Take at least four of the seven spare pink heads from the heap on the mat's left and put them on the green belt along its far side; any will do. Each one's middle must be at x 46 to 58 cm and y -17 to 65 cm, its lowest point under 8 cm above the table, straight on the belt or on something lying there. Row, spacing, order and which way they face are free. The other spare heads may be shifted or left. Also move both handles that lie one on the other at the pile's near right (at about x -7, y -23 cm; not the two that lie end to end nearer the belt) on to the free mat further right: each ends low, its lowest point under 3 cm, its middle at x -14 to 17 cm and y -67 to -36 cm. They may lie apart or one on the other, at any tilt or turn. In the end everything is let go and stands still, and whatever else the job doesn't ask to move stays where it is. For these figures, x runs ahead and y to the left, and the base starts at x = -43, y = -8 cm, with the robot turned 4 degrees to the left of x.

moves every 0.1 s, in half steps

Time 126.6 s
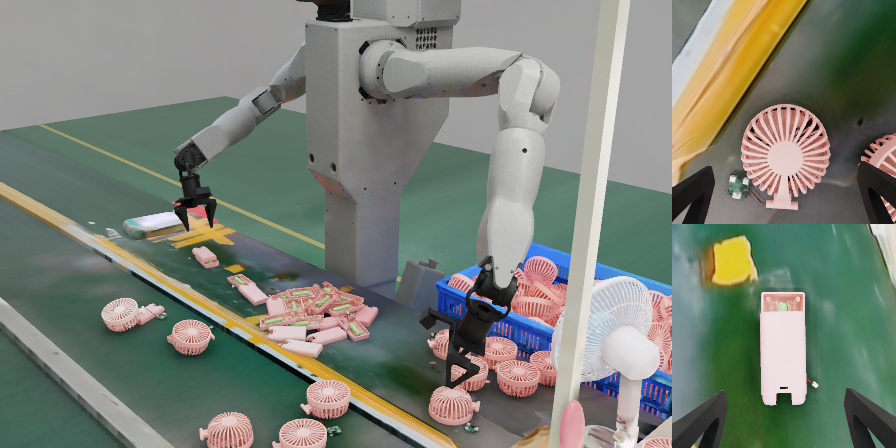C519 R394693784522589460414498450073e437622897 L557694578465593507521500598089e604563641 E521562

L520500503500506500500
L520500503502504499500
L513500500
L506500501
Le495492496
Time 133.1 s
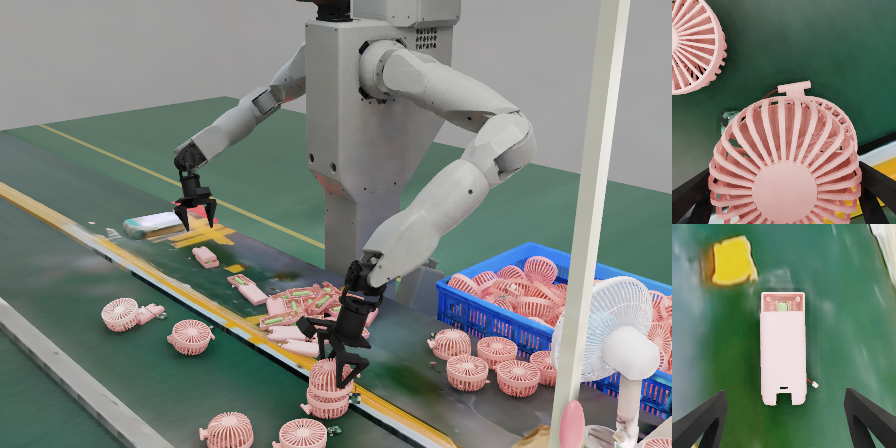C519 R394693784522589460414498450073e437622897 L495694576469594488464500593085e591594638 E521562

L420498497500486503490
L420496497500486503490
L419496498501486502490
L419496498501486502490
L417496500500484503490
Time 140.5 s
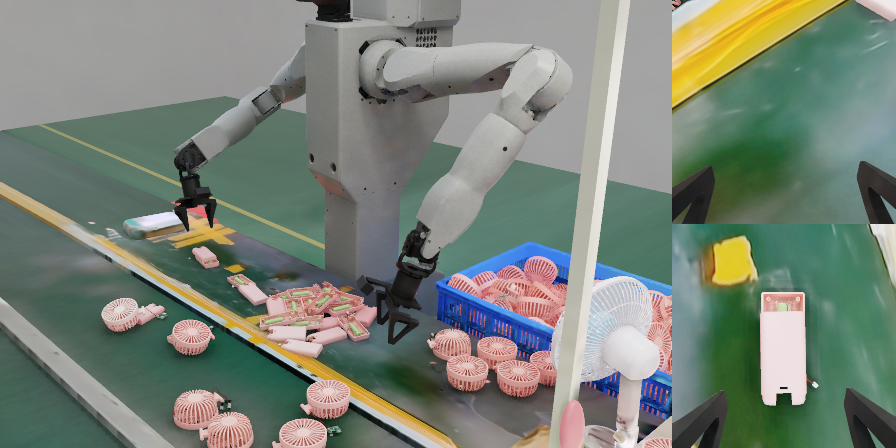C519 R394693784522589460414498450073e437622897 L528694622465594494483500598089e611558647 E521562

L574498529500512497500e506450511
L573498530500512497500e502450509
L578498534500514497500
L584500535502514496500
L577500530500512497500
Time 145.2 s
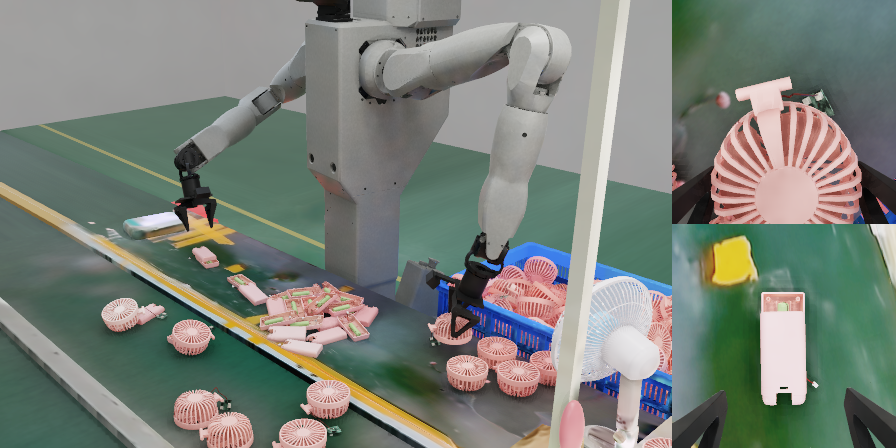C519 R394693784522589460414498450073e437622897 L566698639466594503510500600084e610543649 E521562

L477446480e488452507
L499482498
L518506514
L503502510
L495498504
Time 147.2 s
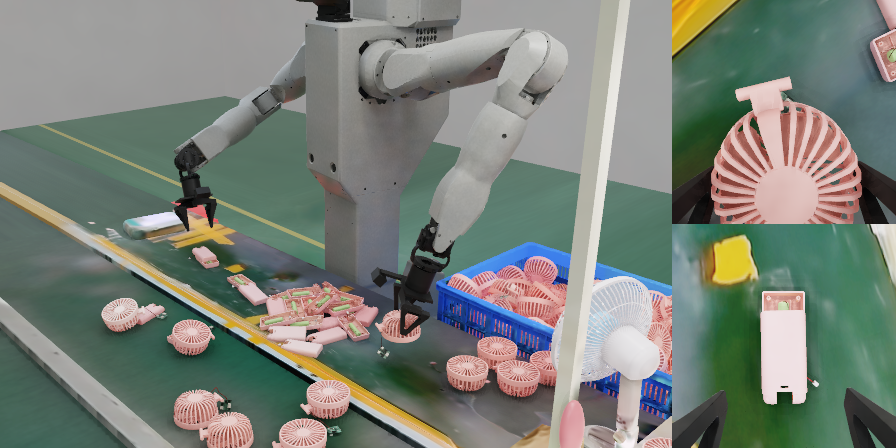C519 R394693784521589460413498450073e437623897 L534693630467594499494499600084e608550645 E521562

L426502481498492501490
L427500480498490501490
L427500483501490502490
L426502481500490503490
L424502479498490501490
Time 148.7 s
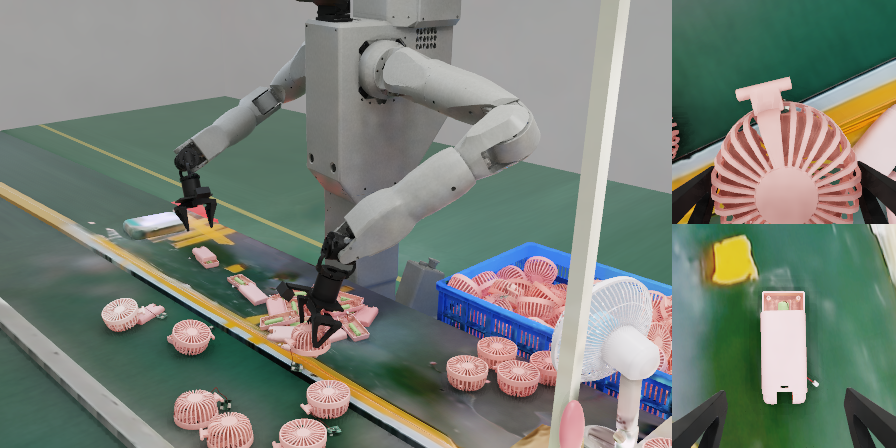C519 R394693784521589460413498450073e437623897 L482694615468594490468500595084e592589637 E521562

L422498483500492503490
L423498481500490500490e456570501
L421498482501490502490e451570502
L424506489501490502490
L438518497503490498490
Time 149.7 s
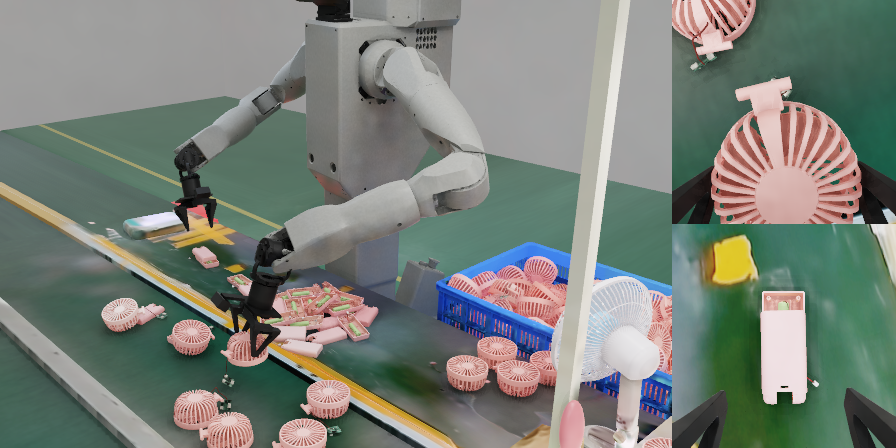C519 R394693784521589460413498450073e437623897 L449696607471595485452499588084e566614638 E521562

L416490478500490500490e420516493
L408482471498490504490
L410482477498490504490
L421494485498490501490
L422498486501490502490e420502500
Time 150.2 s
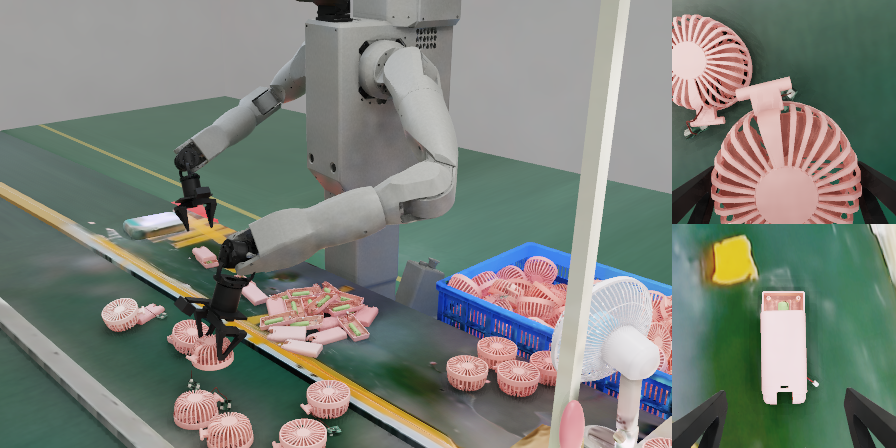C519 R394693784521589460413498450073e437623897 L430695601472594482444500583084e547619638 E521562

L423498488501490502490e419494499
L416484475498490501490
L412482469498490504490
L416498481498492504490
L437530493498494501490
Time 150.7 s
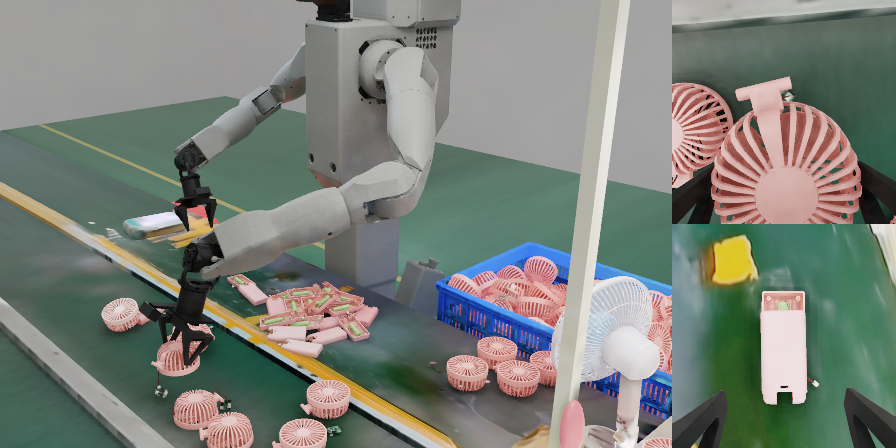C519 R394693784521589460413498450073e437623897 L413695595473594479437499578084e528619640 E521562

L453546498e435496514
L476540501e458488504
L484520489
L481508484
L485514486
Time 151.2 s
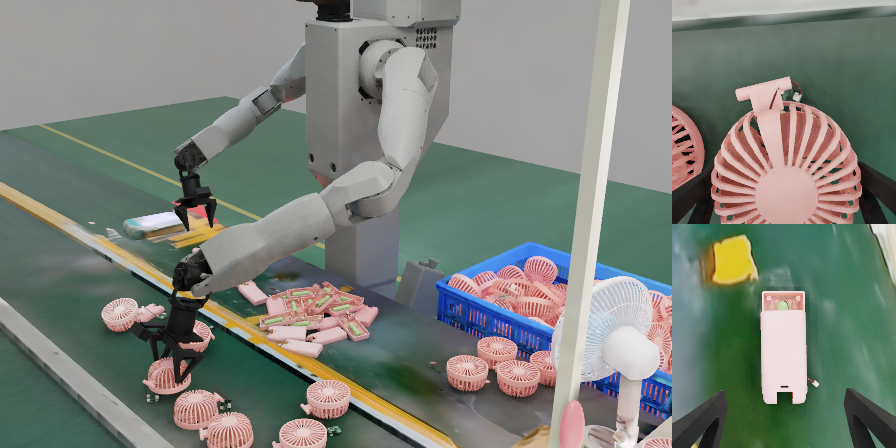C519 R394693784521589460413498450073e438623897 L409705595474594479436499577084e519620643 E521562

L489522498
L489520506e480492503
L492514503e483488498
L493506498
L492506496
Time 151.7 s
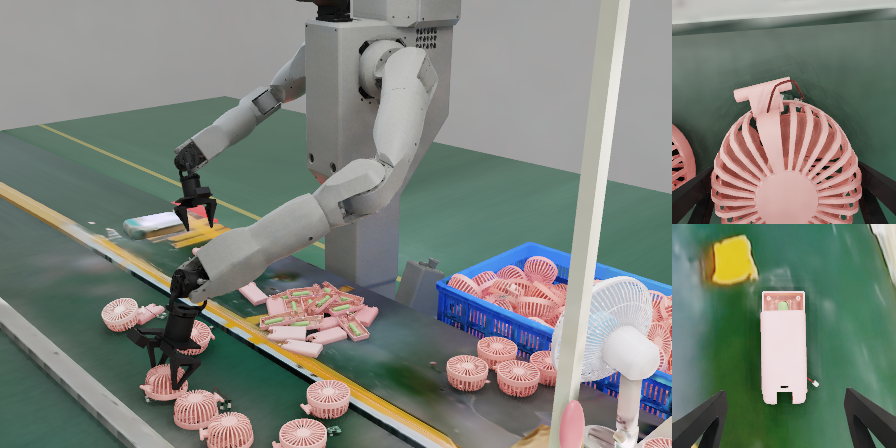C519 R394693784521589460413498450073e437623897 L407709595473594479437499577084e516619643 E521562

L496514501
L497514502
L498512504499500498514
L501512504500500497507e490488497
L502512506500500497506e492488496
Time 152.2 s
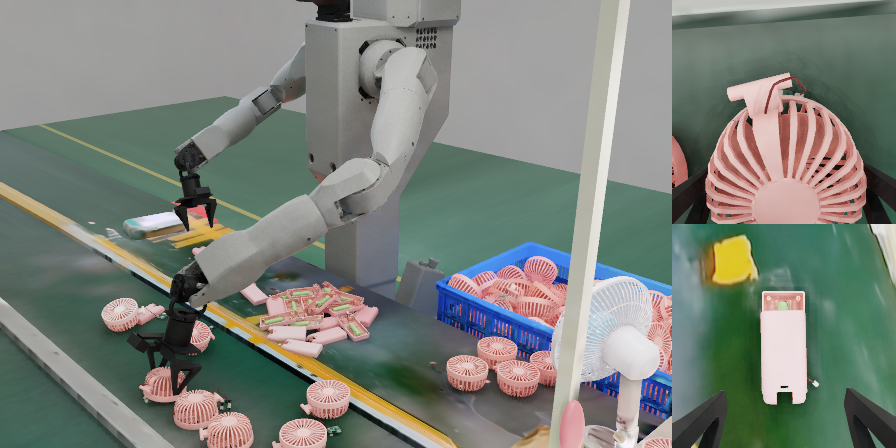C519 R394693784521589460413498450073e437623897 L407712596475594479437500577088e514619644 E521562

L494496499
L492488493
L494492495
hold
hold
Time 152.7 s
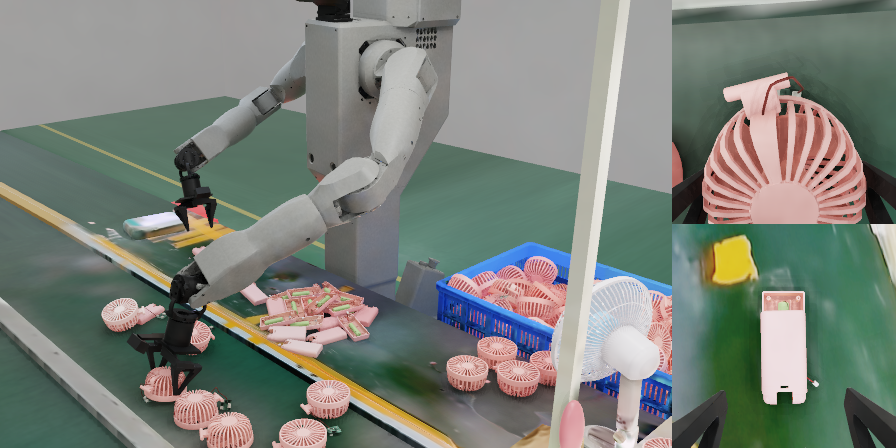C519 R394693784521589460413498450073e437623897 L407712595474594479436499577089e514618644 E521562

hold
hold
L504482502
L508464507
L517446512
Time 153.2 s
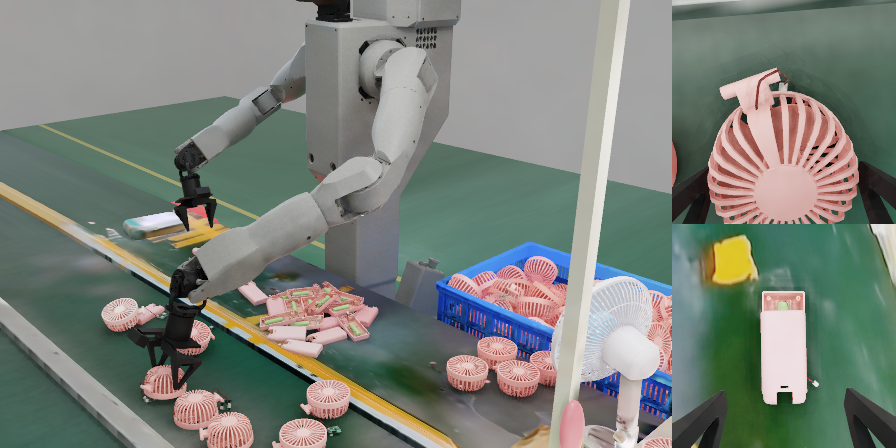C519 R394693784521589460413498450073e437623897 L407708598474594480437500578089e517617642 E521562

L526434505
L545440503
L556452505500496500500
L572474503500494500500
L580492500500492500500e578472474
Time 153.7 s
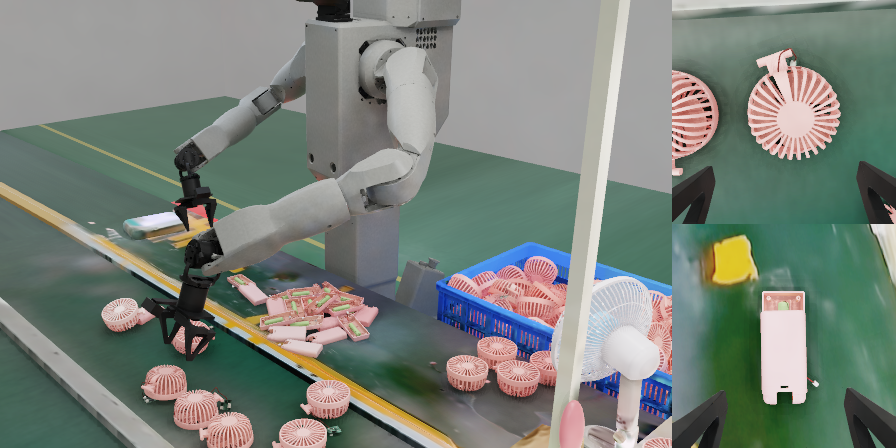C519 R394693784521589460413498450073e437623897 L416694601473594479435498576089e532611636 E521562

L591508501500492497500e577474479
L586502498499494498500
L576492495498492501500
L580498500500492500500
L581500501500492500500
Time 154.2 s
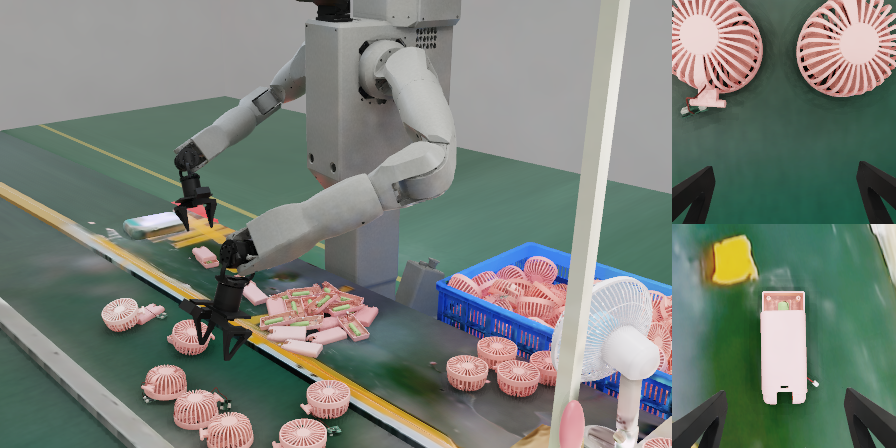C519 R394693784521589460413498450073e437623897 L434695602474594477431499572089e549606632 E521562

L586504501500492497500
L588506501500492497500
L584502502499492498500
L584502502499492498500
L584502502502492499500
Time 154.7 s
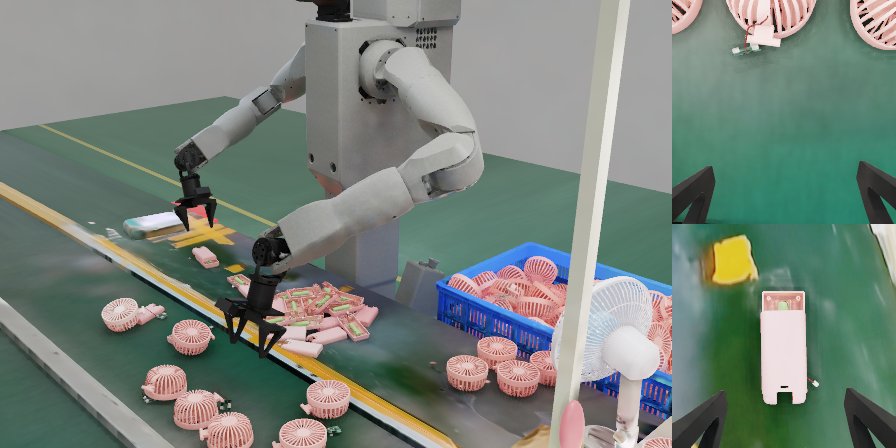C519 R394693784521589460413498450073e437623897 L452695603476594475427499568089e565601632 E521562

L585502503502492499500
L584502502499492498500
L584502502499494498500
L584502505502494499500
L584500505502492499500
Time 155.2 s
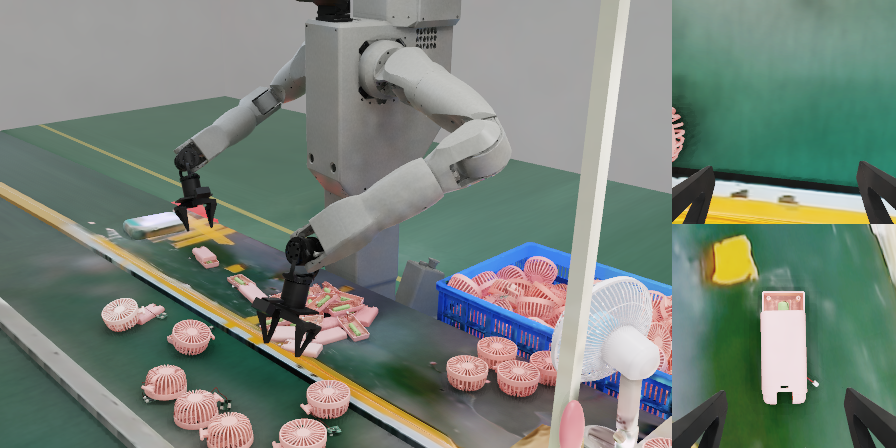C519 R394693784521589460413498450073e437623897 L471695605477594473423499564089e579594633 E521562

L582500503500492497500
L581500504499492498500
L581500504500492500500
L585500506502492499500
L585500503502492499500
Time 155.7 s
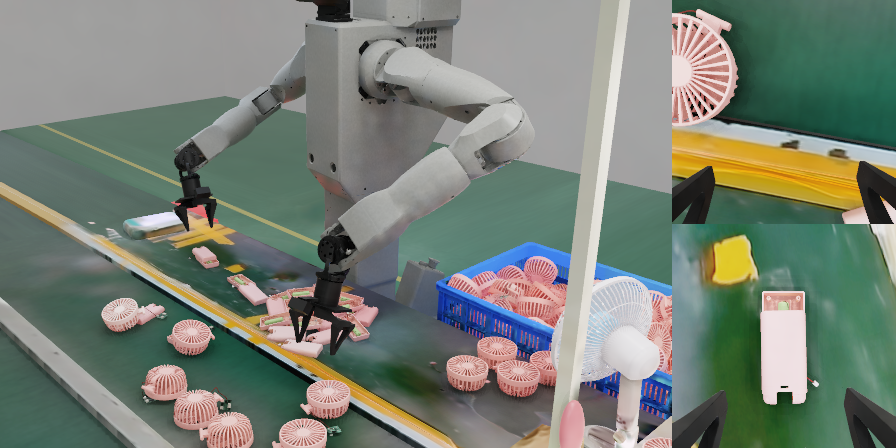C519 R394693784521589460413498450073e437623897 L489695606479594472419499559089e591585636 E521562

L582500503500492500500
L581500504499492498500
L582498506500494497500
L579498505502494499500
L581496501499492498500
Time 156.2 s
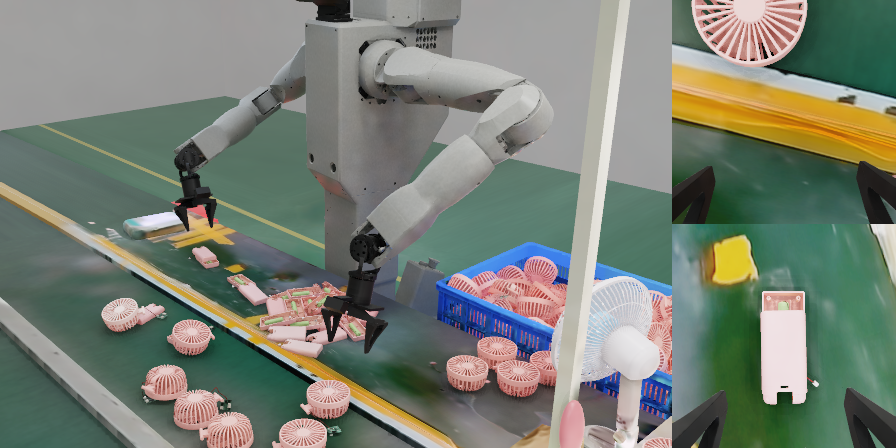C519 R394693784521589460413498450073e437623897 L507695608481594471416499554089e601576640 E521562

L582498503499492498500
L580498507500492500500
L581498504500492500500
L582496503499492498500e521446514
L582496503500492497500e518446514
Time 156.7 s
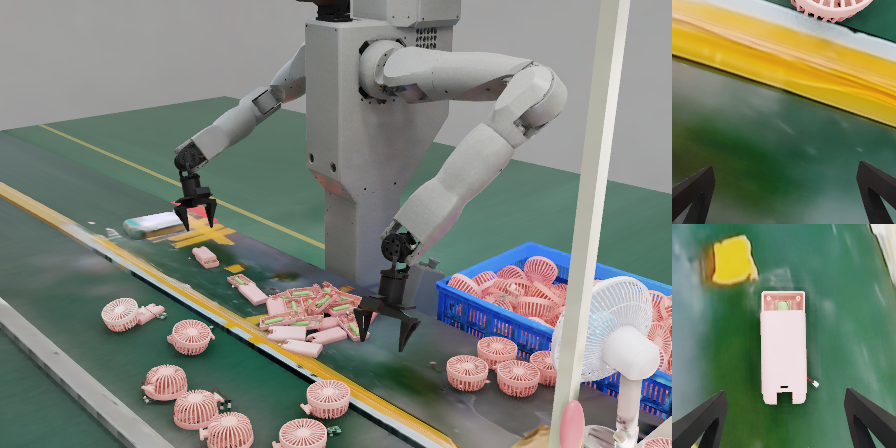C519 R394693784522589460413498450073e437623897 L524695608482594470413499549089e608566644 E521562

L590500510502492499500e519444516
L606504515502492496500e523442520
L610502510500492493500
L585496503499492498500
L571494504500492500500
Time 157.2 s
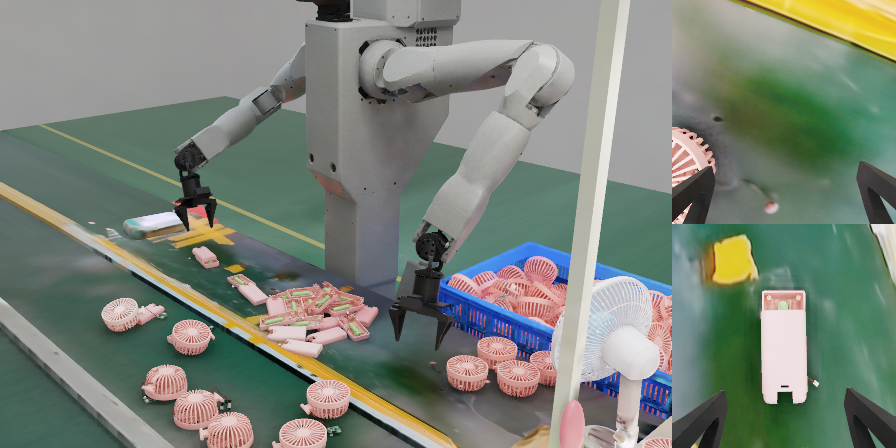C519 R394693785521589460413498450073e438623897 L544696611484594470410499544089e612556648 E521562

L575494503499492498500
L576494505499494498500
L583498507500494497500
L548496501
L542494499500496500500
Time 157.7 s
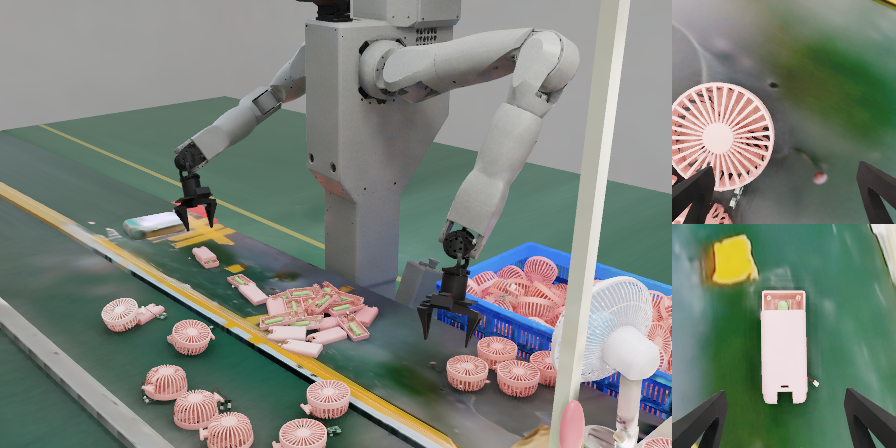C519 R394693785521589460413498450073e438623897 L559695613486594469408500540089e615549652 E521562

L543494500498494501500
L548496501499494498500
L538498501
L527496499
L523496500500498503500e493484498
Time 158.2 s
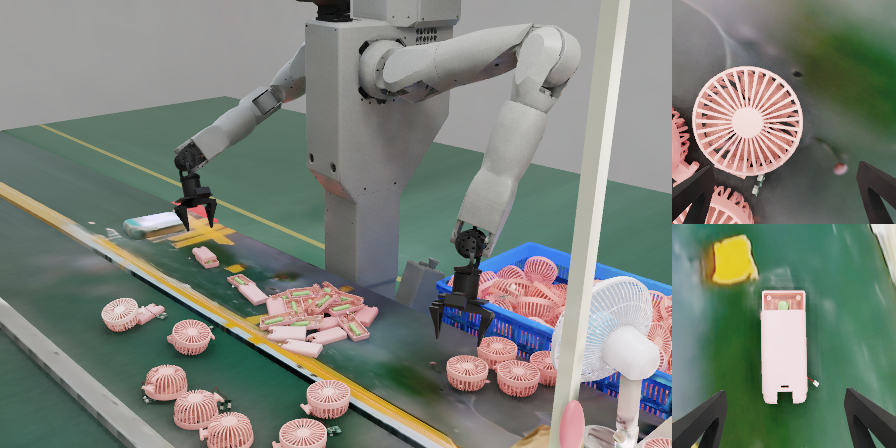C519 R394693785521589460413498450073e438623897 L566695613486594468407499537089e616546653 E521562

L527496499e490482497
L534500502500496497500
L526498501
L517496500
L519496498
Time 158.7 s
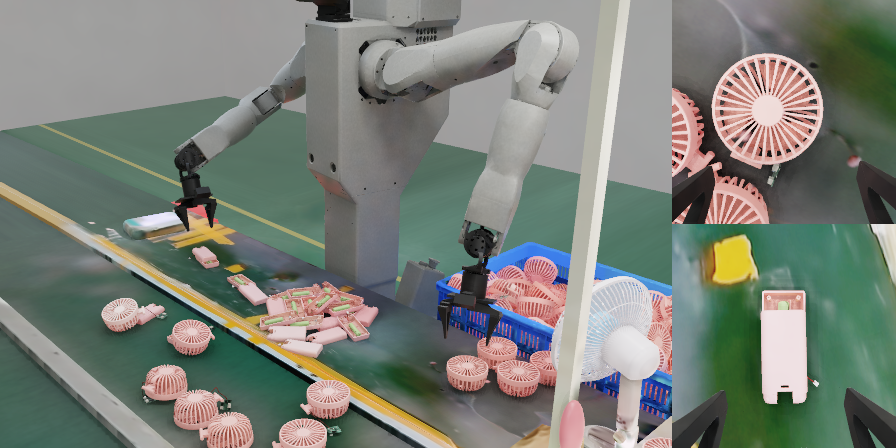C519 R394693785521589460413498450073e438623897 L571695614487594469407499536089e615544653 E521562

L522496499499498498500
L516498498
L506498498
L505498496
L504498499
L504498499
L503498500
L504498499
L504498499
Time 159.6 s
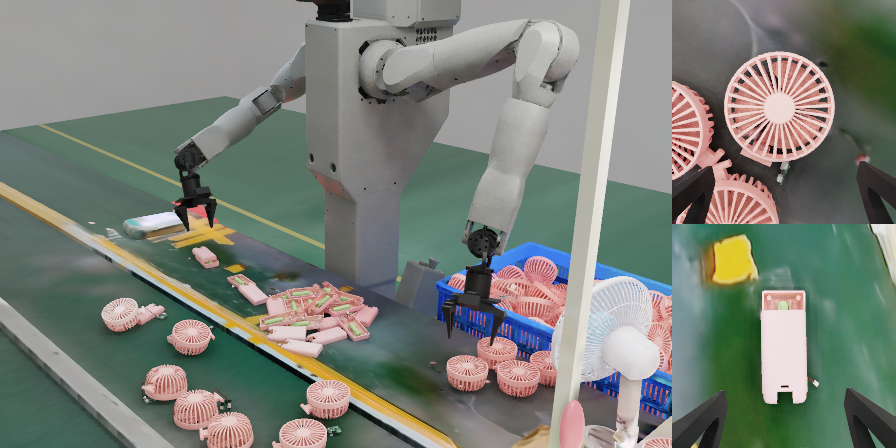C519 R394693785521589460413498450073e438623897 L573695614487594468407499536089e615543653 E521562

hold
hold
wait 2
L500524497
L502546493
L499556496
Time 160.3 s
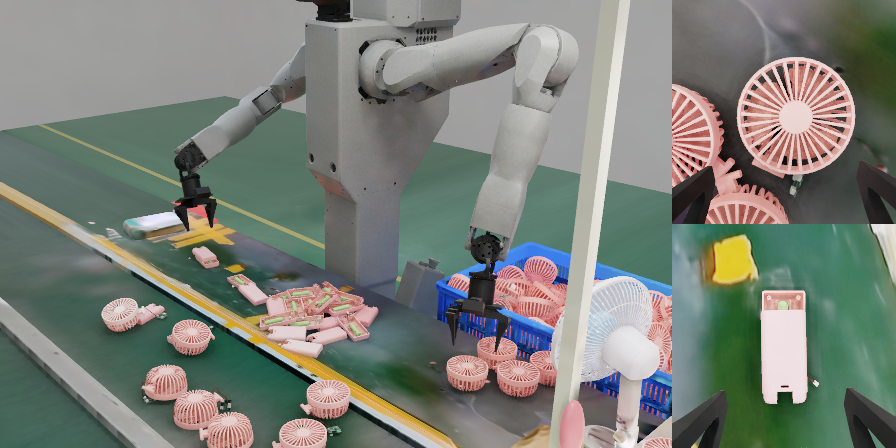C519 R394693785521589460413498450073e438623897 L575699611489594467406501535089e614546651 E521562

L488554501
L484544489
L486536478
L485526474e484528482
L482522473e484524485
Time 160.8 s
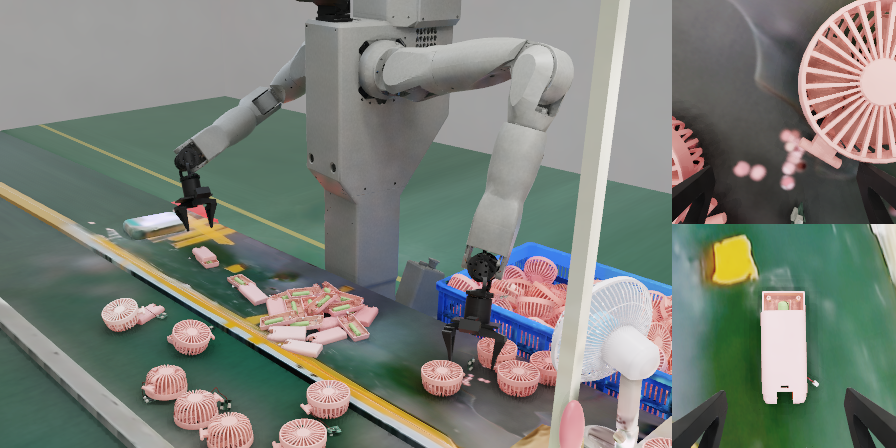C519 R394693785521589460413498450073e438623897 L573707608488594467406500535089e612555648 E521562

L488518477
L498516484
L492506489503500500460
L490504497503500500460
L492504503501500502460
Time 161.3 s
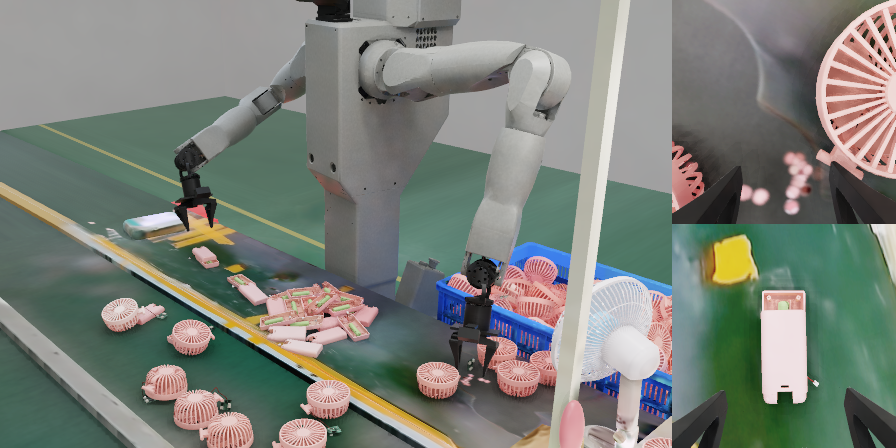C519 R394693785521589460413498450073e438623897 L572709603489594468406500535046e611557646 E521562

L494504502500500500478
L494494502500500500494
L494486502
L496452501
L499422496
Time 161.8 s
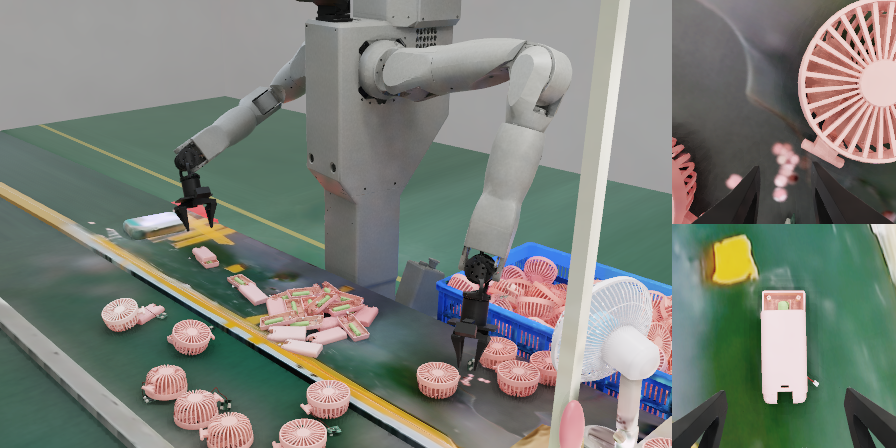C519 R394693785521589460413498450073e438623897 L570705605487594470406499535032e611554647 E521562

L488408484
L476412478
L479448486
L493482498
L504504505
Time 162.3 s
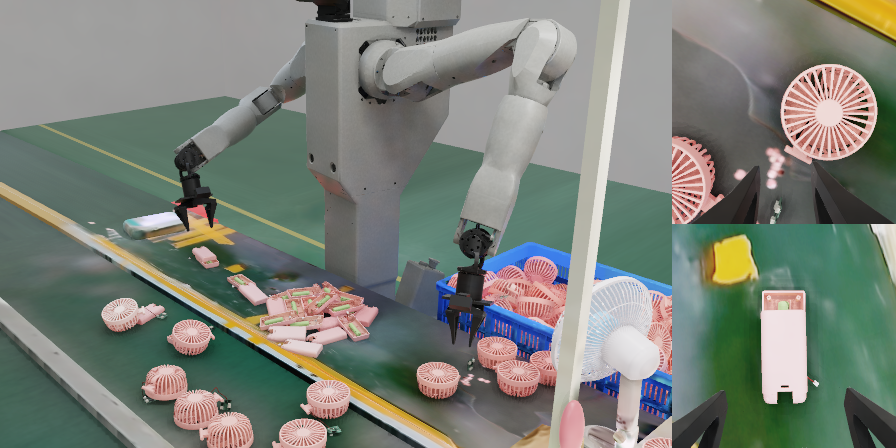C519 R394693785521589460413498450073e438623897 L566690601487594467406499535032e613543651 E521562

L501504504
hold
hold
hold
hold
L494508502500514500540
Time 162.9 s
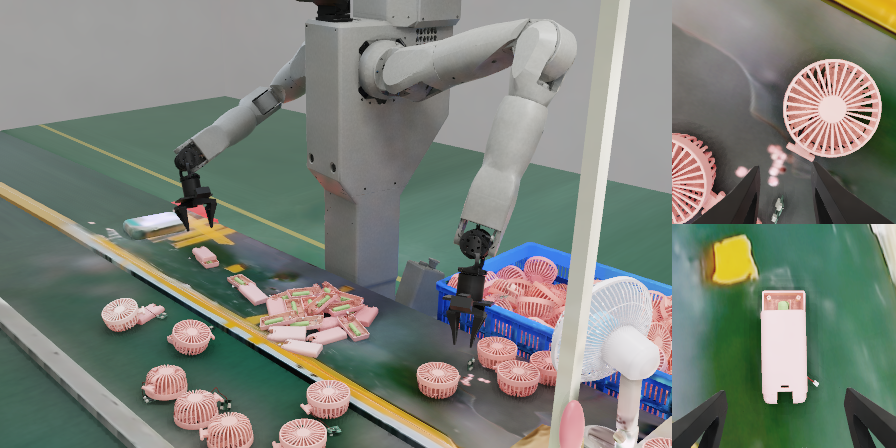C519 R394693785521589460413498450073e438623897 L566691602487594468407500536039e613544651 E521562

L488514504500528500540
L488520507501534502540
L488520507501534502525
L495512504502520499513
L495510504502516499500
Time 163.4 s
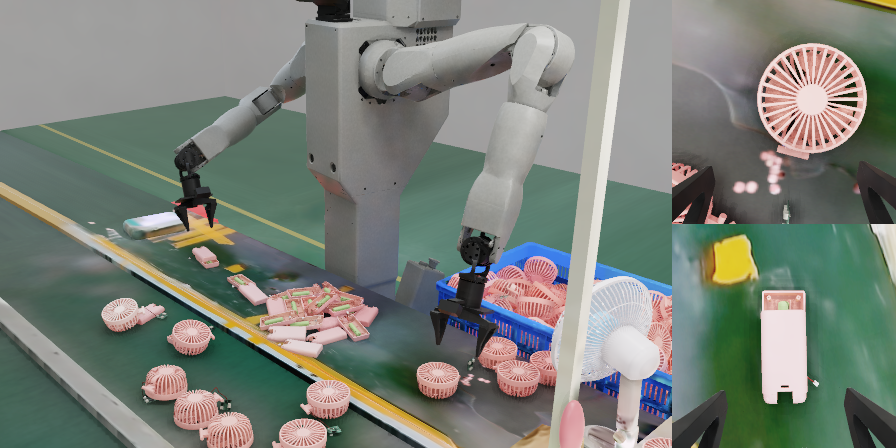C519 R394693785521589460413498450073e438623897 L564695603480594473418499557089e612546650 E521562

L490510503500520500500
L492512503499522498500
L491512504500522500500
L491512504501522502500
L492512503500522500500
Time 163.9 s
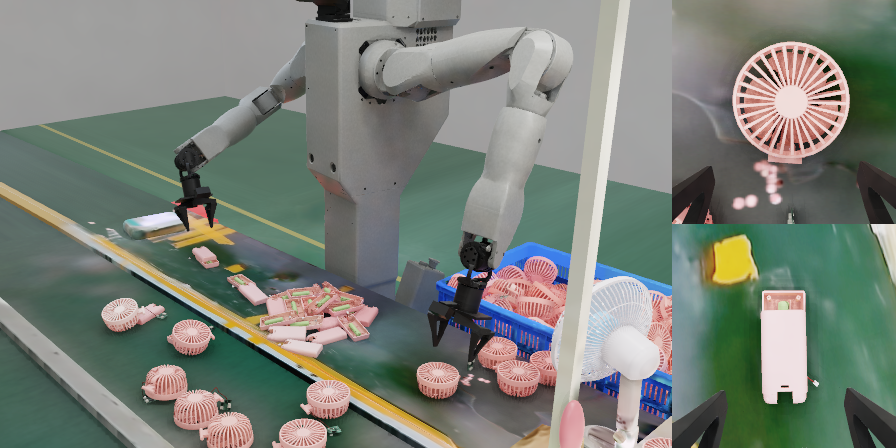C519 R394693785521589460413498450073e438623897 L562697604475594477430499572089e611548648 E521562

L497508502500514500500
L497504502
hold
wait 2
L494518495
L486534488497500500500
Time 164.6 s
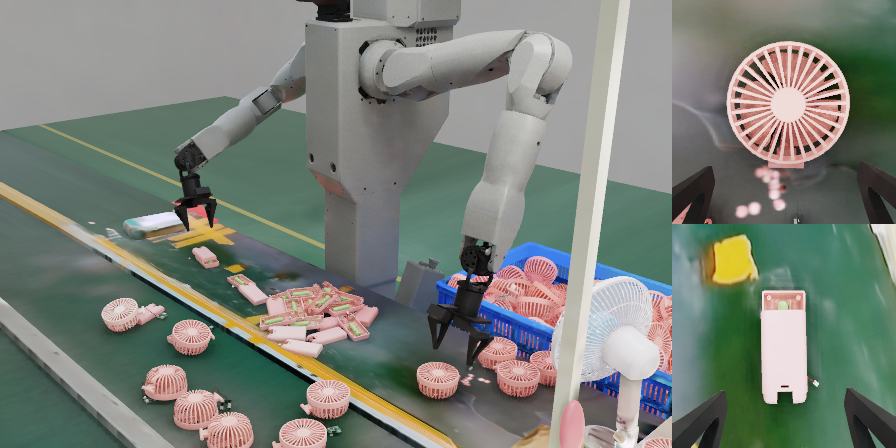C519 R394693785521589460413498450073e438623897 L561700603474594477433500575089e610551647 E521562

L483542490
L485540496
L483534490
L481528482
L476518478
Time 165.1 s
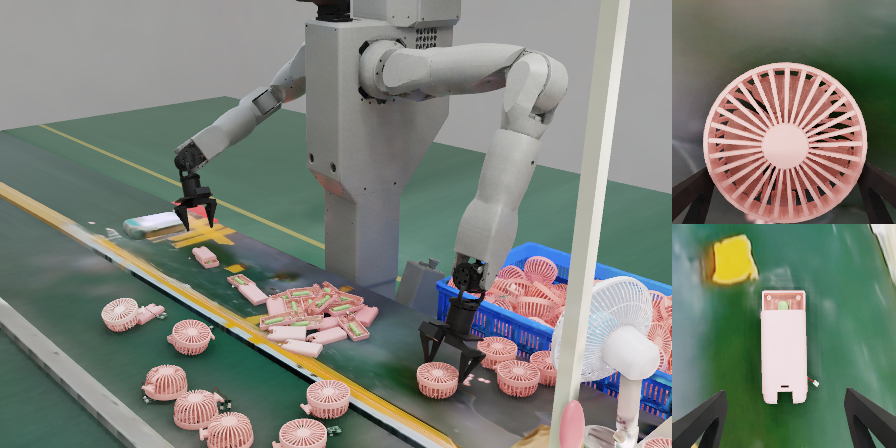C519 R394693785521589460413498450073e438623897 L557708601474594477433499575089e608560645 E521562

L476514481
L478508481
L477504480
L486502488500500500460
L492502493500500500460
